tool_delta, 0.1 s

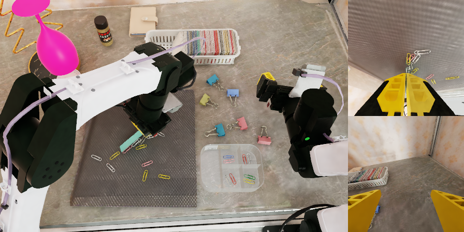R 278 596 401, 7 25 97, 99 12 -10, 93. L -85 655 295, -25 97 -7, 69 12 -71, 1. Camera 703, -1 89 45, 100 1 0

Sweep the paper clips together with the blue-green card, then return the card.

R500500500 L431478490485493446499
